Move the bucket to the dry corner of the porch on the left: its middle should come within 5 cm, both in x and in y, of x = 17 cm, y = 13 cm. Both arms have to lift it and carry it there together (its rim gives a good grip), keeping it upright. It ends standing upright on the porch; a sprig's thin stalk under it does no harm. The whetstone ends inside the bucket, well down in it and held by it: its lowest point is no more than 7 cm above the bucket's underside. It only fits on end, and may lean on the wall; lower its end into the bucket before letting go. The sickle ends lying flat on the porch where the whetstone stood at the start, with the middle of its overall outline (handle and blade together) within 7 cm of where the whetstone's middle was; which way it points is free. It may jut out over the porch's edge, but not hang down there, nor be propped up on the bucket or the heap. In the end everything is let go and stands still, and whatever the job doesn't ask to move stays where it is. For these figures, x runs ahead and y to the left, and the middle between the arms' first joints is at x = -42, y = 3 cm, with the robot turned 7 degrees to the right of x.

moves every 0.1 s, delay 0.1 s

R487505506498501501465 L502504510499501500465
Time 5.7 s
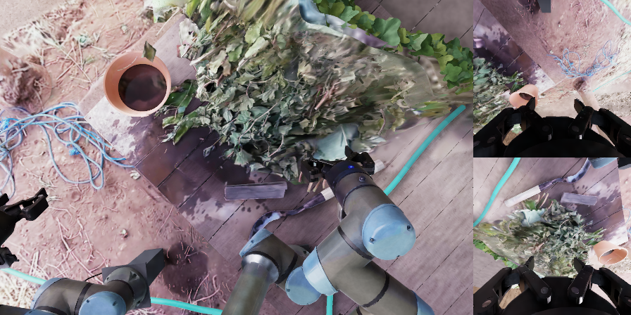C587 R554690265494587548401500487088 L372693239494588546401500487088

R474510511497503501465 L505508520497502500465
R452518521494505503467 L509515538495505499466
R441523526492506503482 L511518549493506499480
R430526531491507504500 L513522559492507499495
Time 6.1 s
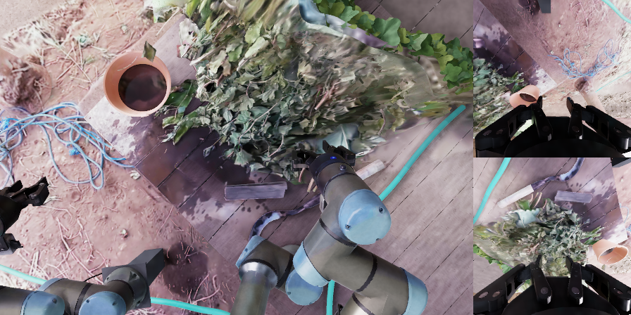C587 R540696271493590543400496492053 L374698251497591542400500492053

R429526531491507504500 L514523561492507500500
R428526531492507505500 L514524562492508500500
R428526531491507505500 L514524562492508500500
R428526532492507505500 L514524563492508500500
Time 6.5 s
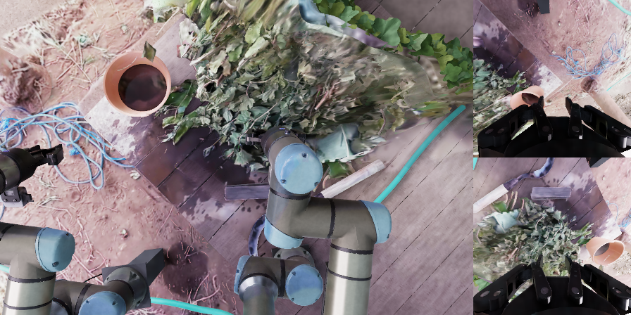C587 R514705282491594533400490501053 L379707273500595532400500502053

R428526532491507505500 L514525563492507500500
R429526532492506505500 L514525563491507500500
R428526532492506505500 L514525562491507500500
R428527532492506506500 L514525562491508501500
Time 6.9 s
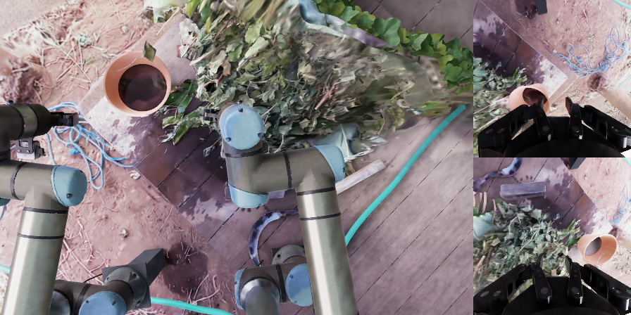C587 R491714293488596525402485510053 L384714293502597523400500509053

R427526531492506506500 L513526561492508501500
R428529531492506507500 L514530560491508502500
R429532530492506506500 L514534558491508501500
R435539528492506507500 L512540550491508502500
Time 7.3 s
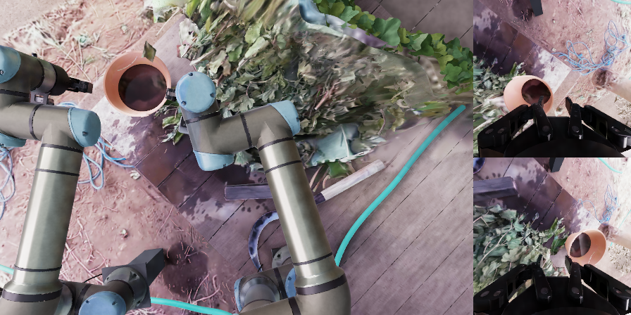C587 R462726305481597515404478520053 L389726318502599510402500520053

R439543526493506507500 L510544542491508502500
R457544517494504506500 L506541525493507502500
R472539511496503505500 L504534513495505501500
R489523504498502502500 L501519503498503501500
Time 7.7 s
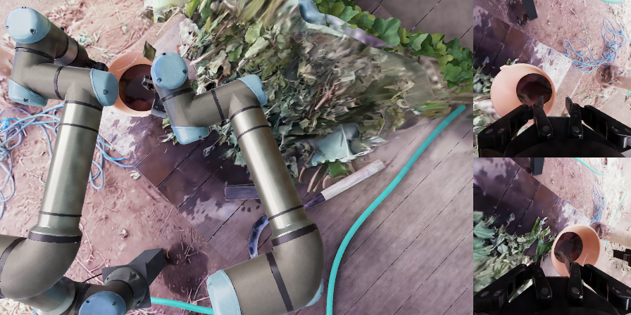C587 R444740312475596509408473527053 L392740329501600501404501529053

R495511501 L500509501
hold
hold
hold
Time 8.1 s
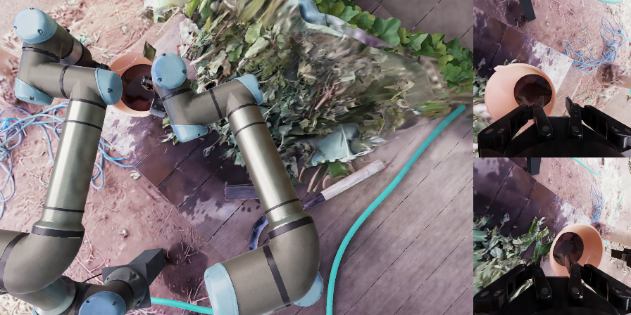C587 R443743313474596508408473529053 L392743329500600500405500530053

hold
R499514507 L503514506
R499527514 L506528511499500499500
R496540515 L507542512
R494541512 L505544509
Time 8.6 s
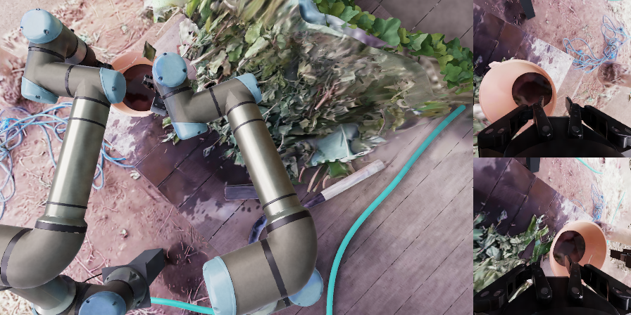C587 R443751316474596509408473529053 L393750332501600499405501530053

R493536507 L503537504
R494528504 L502530501
R497515501499500500460 L501515500500500500460
R498506500499500500460 L500507500500500500460
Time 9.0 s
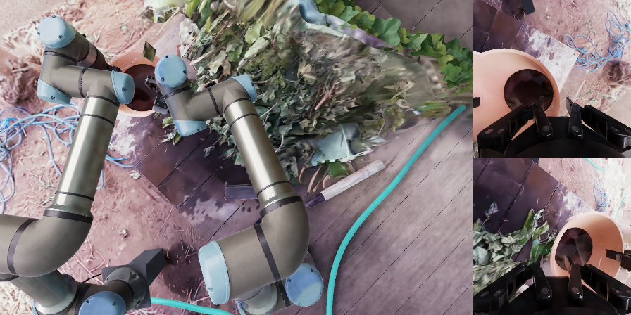C587 R440762318474596508408473529052 L394762333501600499405501530053

R499500500500500500460 L500500500500500500460
R500499501500500500464 L500500500500500500463
R500500500500500500480 L500501500500500500478
R500499500500500500490 L500501500500500500488
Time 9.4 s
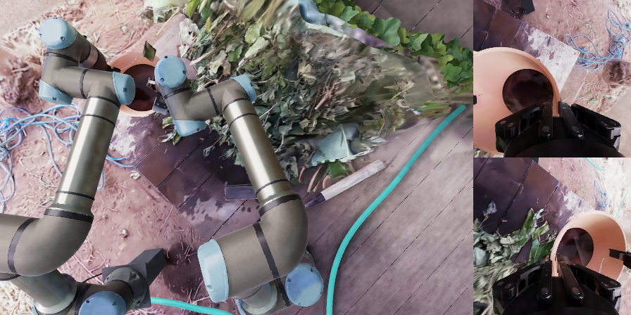C587 R440762318474596507408473529005 L394761333501600500405501530005

R499499501501500500495 L502501500500500499495
R500499501501499500495 L502500500500500500495
L502500499500500500495
L502500499
L502500499
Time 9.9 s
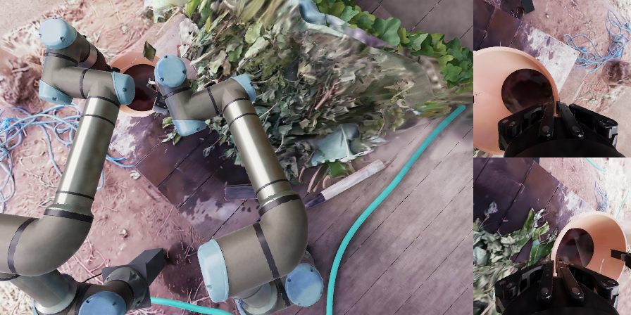C587 R440762318475596508408473528005 L394762333501600500404501530006

L502500499
L502500499
R499493500 L502494499
R499486500 L502487499
R497479492 L500480491
R495475485 L497476484
R491475471 L493476470
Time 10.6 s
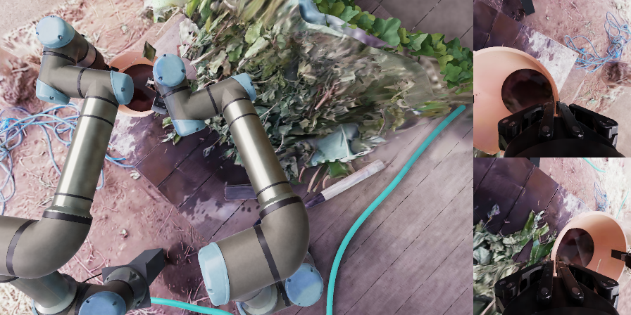C587 R440758316475596507408474528005 L393758331501600499404501530006

R489476464 L491477463
R487479458 L489481456
R487483457 L489484456
R486490455 L488491454
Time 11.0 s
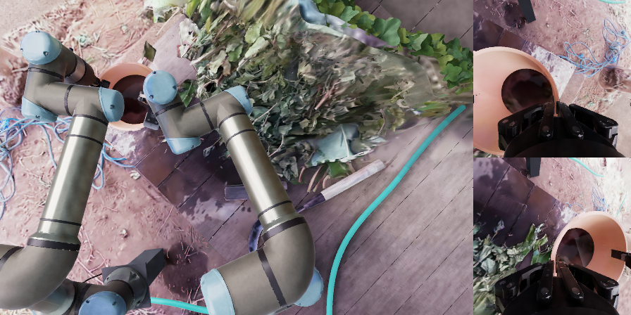C587 R437751303475597507408474528005 L390751318501600499404501530006

R486495455 L488496454
R488510464 L491511463
R491520474 L494521473
R495526489 L498527487
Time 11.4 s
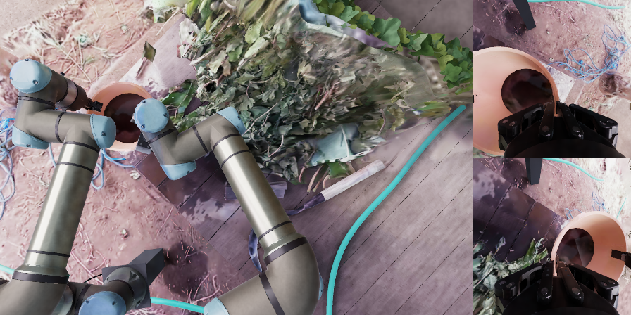C587 R432752288475597507408474528005 L385752303501600499404501530006

R497523496 L500524494
R499517502 L501518500
R499514501 L502515500
R499507502 L502508500
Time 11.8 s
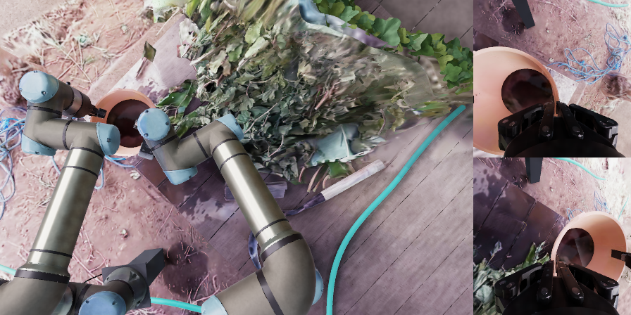C587 R432760285475596508408474528005 L385760300501600500404501530006

R499503502 L502504500
hold
hold
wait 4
R499499501500501500540 L502500499500500499540
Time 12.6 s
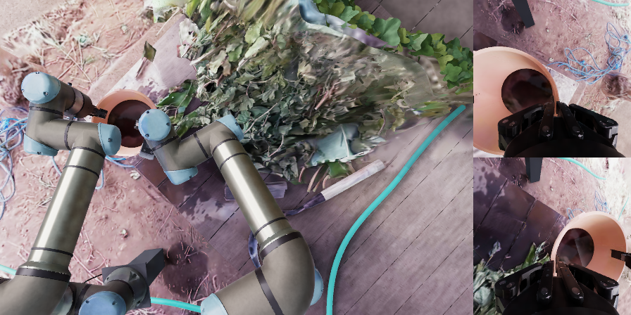C587 R432762285475596508408474528005 L385761300501600500404501530005

R499498501500501500540 L502500499500500499540
R503485500500500500540 L502486499499500499540
R507472498500500500535 L500471500500500500540
R516447496501500500523 L501446500500500500540
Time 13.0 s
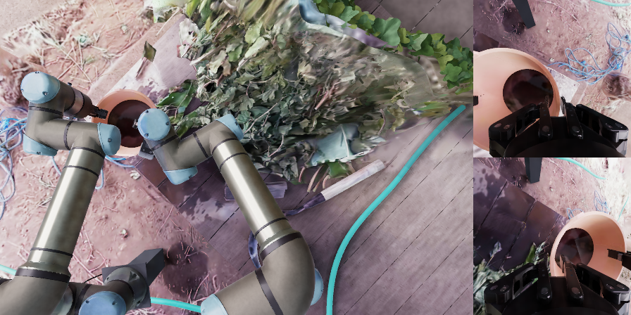C587 R433757285475597507408474529042 L385757300501600499405501530041

R521434494501501500511 L502434499501501500540
R540439488500503499500 L523437490502506499535
R555455482499505499500 L542453480504510499523
R571481475499508498500 L563479470506514498511
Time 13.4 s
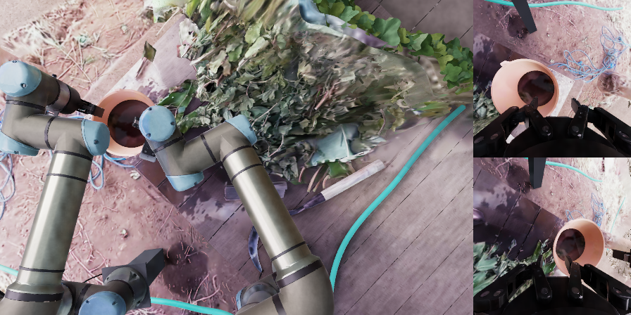C587 R445737281476597508409475532053 L392737297502600501407501536088

R575496473500509497500 L568496467506515497500
R577507472499511496500 L572508465506517496500
R577507473499510497500 L572507465506517496500
R577508472498510497500 L572507465506517496500
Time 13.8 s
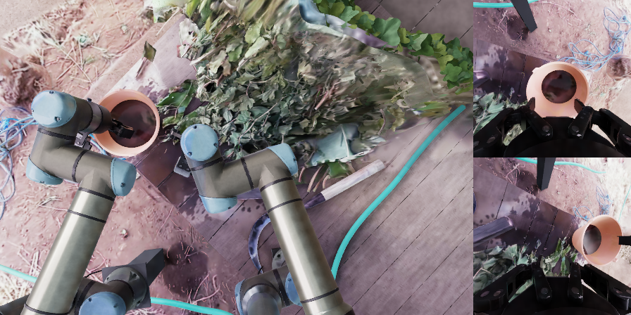C587 R472737271481598509412479544053 L417737285507599508416501554088

R577508472499510497500 L573507465506517496500
R577508472498511497500 L573508465506517496500
R577508472498510497500 L572508465506516495500
R577508472498510497500 L572508464505516495500
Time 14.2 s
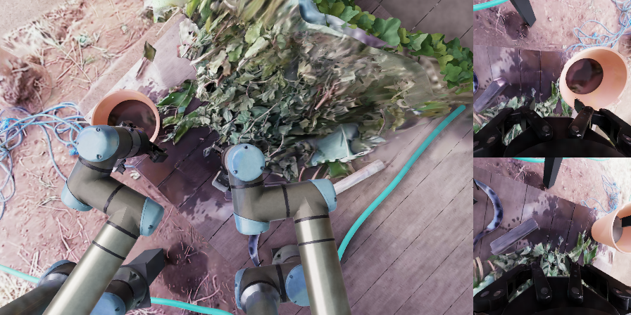C587 R501740261486599509418483555053 L444739272514598514429500570088

R577508472499510497500 L572507465504516495500
R577508472498511497500 L572507464504517495500
R577508472498510497500 L572508465504517494500
R577508472497510497500 L572508464504517494500
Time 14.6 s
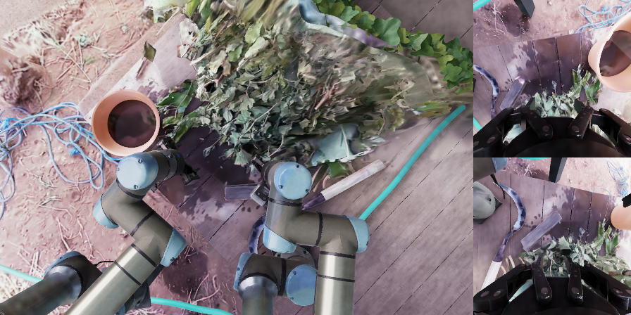C587 R529743251490599508426488566053 L470742260524596515445500584088

R577508471498510497500 L572508465503517494500
R576509471497510497500 L572509464503516494500
R577509471498510497500 L572510464503517493500
R575517473497511497500 L570518465502518493500
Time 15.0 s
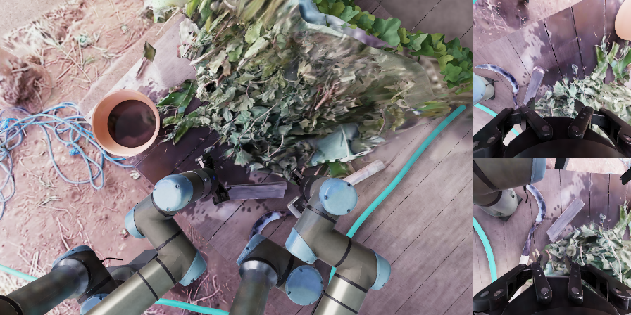C587 R553746242494600506433492574053 L493744249533593514462500592088

R573524473497512497500 L567525466502519493500
R558543478496512498500 L554544473501520492500
R546555482496512498500 L542556478502520492500
R523556491497510498500 L521557489501516493500
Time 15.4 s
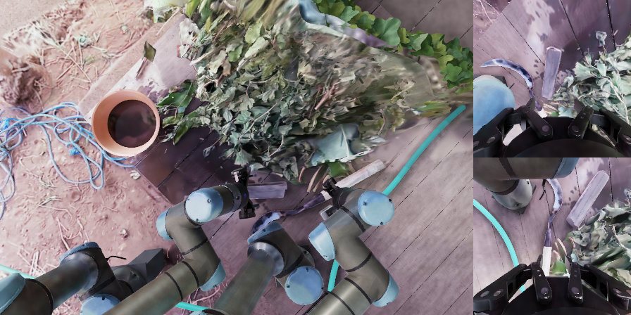C587 R579760232498600502446498584053 L517758237546589505488500599088

R512547495498508498500 L510546494501512495500
R501526499499503499500 L501525499500506498500
R501511499 L500511500
hold
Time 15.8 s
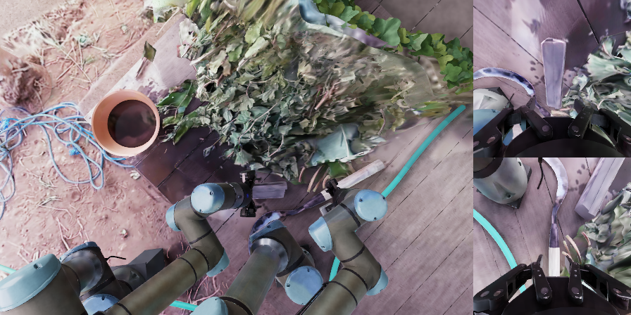C587 R582772231500600500452500587053 L520770235550587501499500600088

hold
hold
L496513499
L491527499500499500500
L490541499
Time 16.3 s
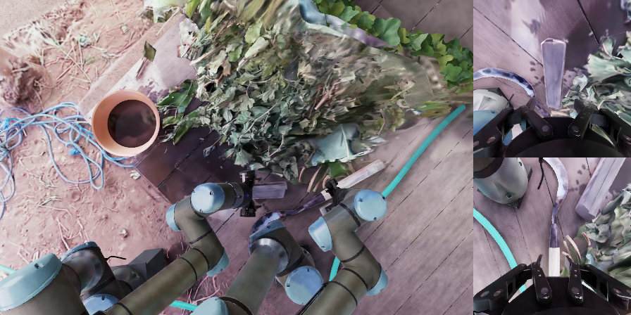C587 R582772231500600500451500587053 L519774235550587501499499600088

L492542499
L496536500
L498529499
L500515500499500500460
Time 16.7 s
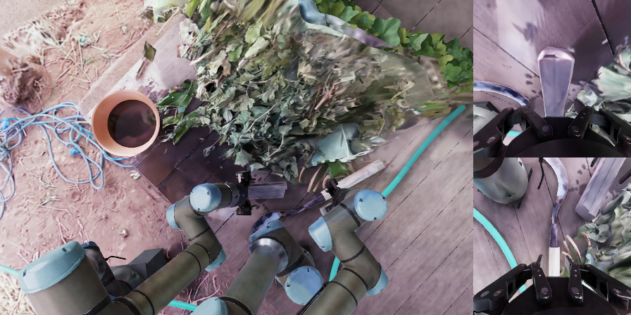C587 R582772231500600500451500587053 L517787235550587502498499600088

L499506499499500500460
L499500500499500500460
L500500500500500500460
L500500500500500500460
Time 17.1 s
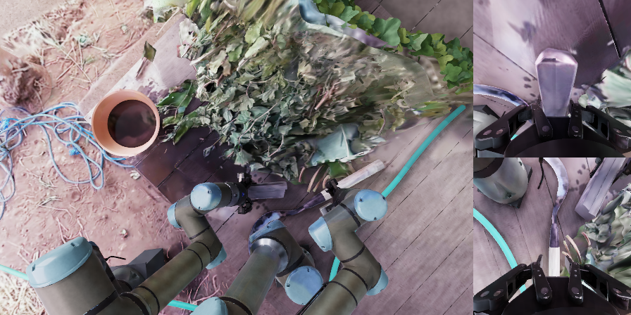C587 R582772231500600500451500587053 L517788235550587501498500600051

L500500499500500500460
L500500500500500500460
L500487500500500500460
L500473500
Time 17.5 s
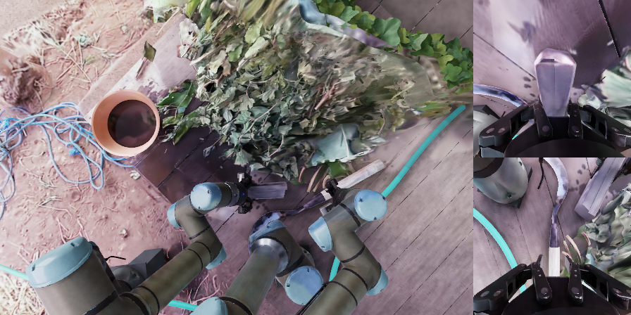C587 R582772231500600500451500587053 L516788235549587501498501600051

L501449500
L502435501
L502436501
L501446501
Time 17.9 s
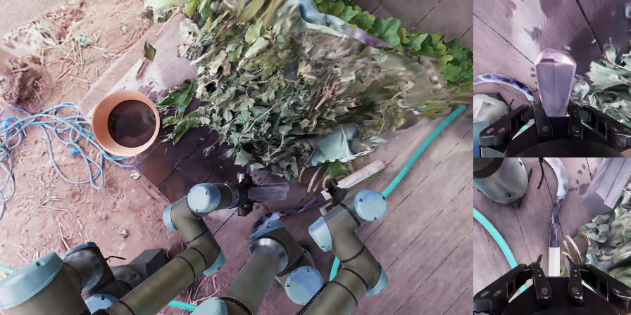C587 R582772231500600500451500587053 L516771235549587501498501600051

L501470501
L501484501
L501498501
L501498501
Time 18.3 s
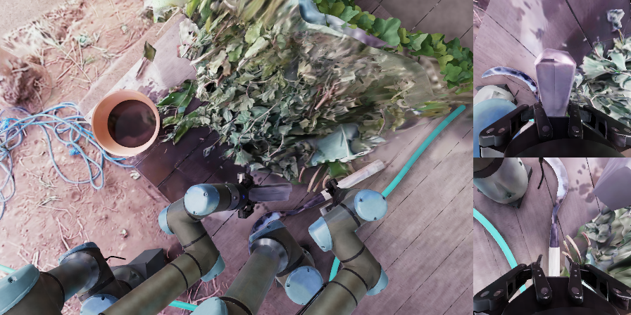C587 R582771231500600500451500587053 L517761235550587501498500600051

L501498501
L501498501
L501498501
L501498500
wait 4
L489492505500498502490
L478485511500496505490
L459472520500492510490
L449466524499490512490
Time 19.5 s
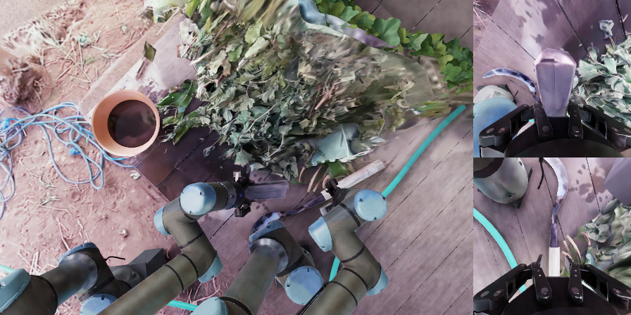C587 R582771231500600500451500587053 L510756238545589503494500600051

L441460528498488513490
L441460528498488513490
L441459528498488514490
L440459528497488514490
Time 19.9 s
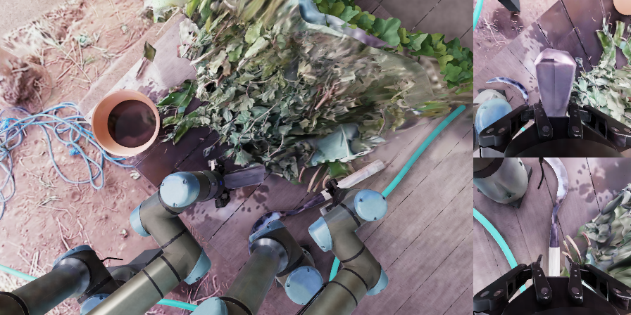C587 R582771231500600500451500587053 L489742248528596506479500598051

L440460528496488514490
L440461528496489513490
L439464528496489513490
L437468529495489513490
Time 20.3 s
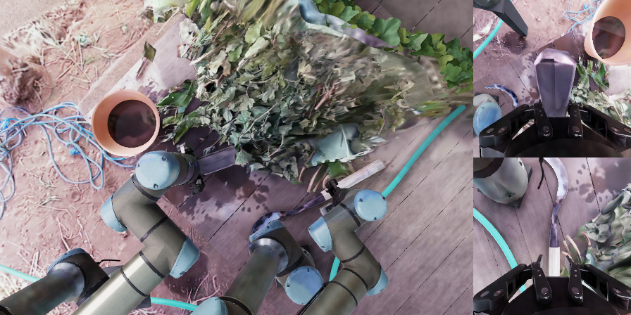C587 R582771231500600500451500587053 L467727258511599504465500594051

L435474530494488513490
L433478530494488513490
L431484530493488513490
L431488531493488513490
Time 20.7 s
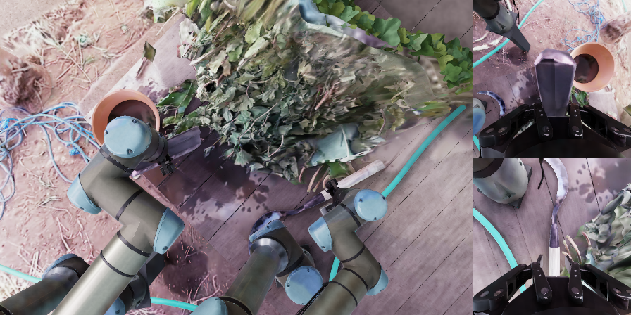C587 R582771231500600500451500587053 L443718269495600497451500587051

L430493532492488512490
L430495532492489512490
L430503531490488513490
L432510530489487513490
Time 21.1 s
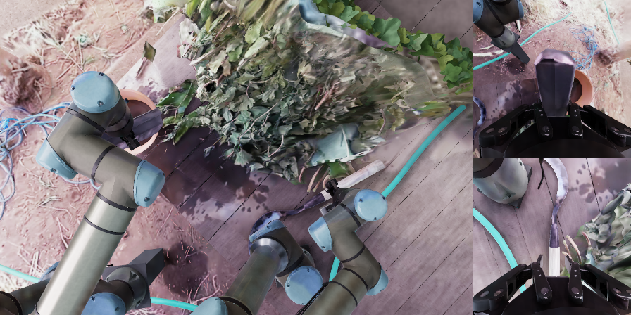C587 R582771231500600500451500587053 L418715280482597486439500579051

L449536521488486513490
L466556513488486512490
L487573503490489510490
L493575501492491508490
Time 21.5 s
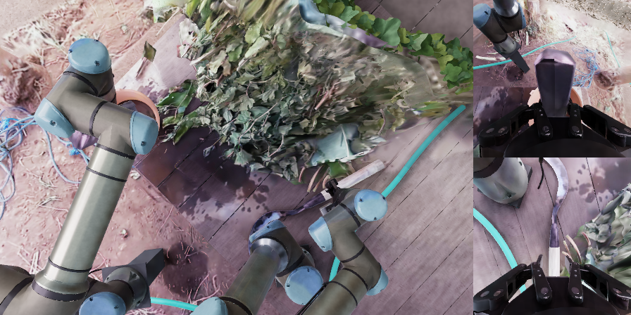C587 R582771231500600500451500587053 L404732287472591469426500567051

L499569498496496504490
L499561498498498502490
L499547498
L499540498
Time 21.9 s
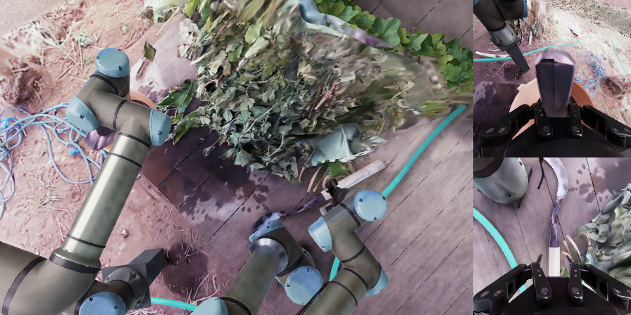C587 R582771231500600500451500587053 L404754287470589465423500564051

L499529499
L499525498
L499519498
L499517497
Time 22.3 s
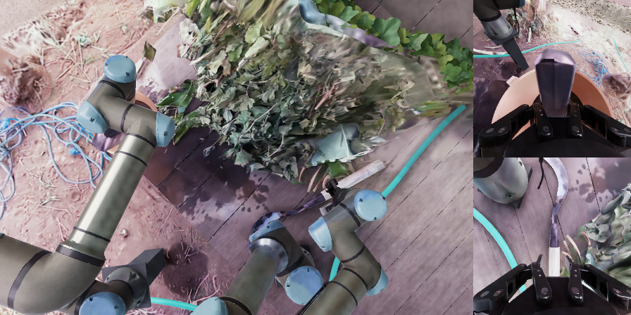C587 R582771231500600500451500587053 L404763287470589465423500564051

L499510498
L499505498
L499502499
L499501498
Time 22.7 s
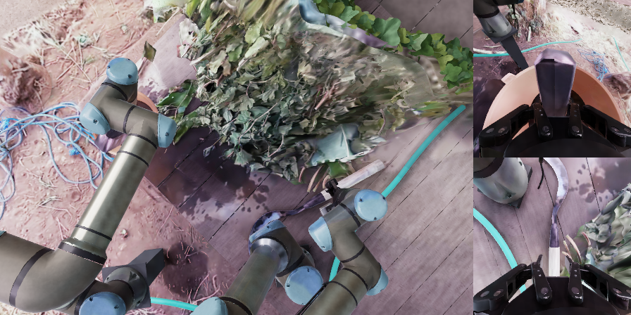C587 R582771231500600500451500587053 L404766286470589465423500564051

L499501498
L499501498
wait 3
R489502495 L499500500499500500525
R478504489 L499500500499500500525
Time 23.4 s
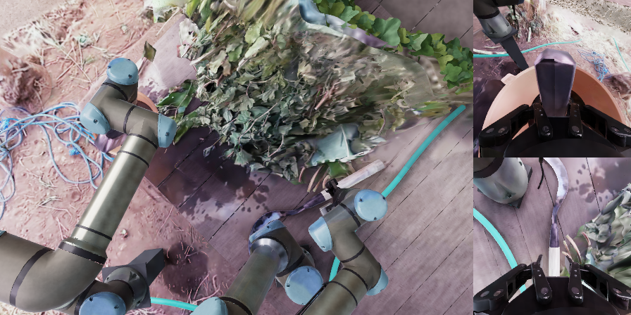C587 R582772231500600500451500587053 L404766286470588464423500564051

R460508479500501500500 L500500501500500500525
R452510474 L500500500500500500519
R455517476 L503491504500500500507
R464523481 L507480508
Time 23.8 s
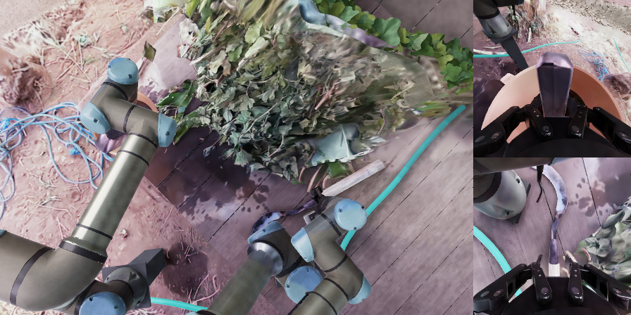C587 R566775223500600500452500588053 L404765286470588464423500564075

R481529490 L512465514
R491530496 L514457516501500499500
R499527500 L514442516503500498500
R499524499 L513433514504500496500
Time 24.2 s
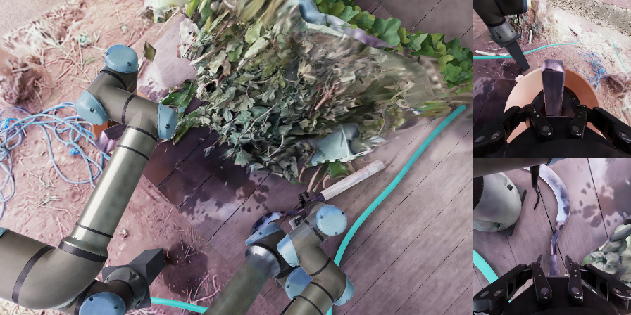C587 R561785220500600500452500588053 L408750292470589465424500565075

R500518499 L507426509506500495500
R499516499 L501425505507500494500
R499513500 L476443490508500493500
R499511500 L456459479508500493500
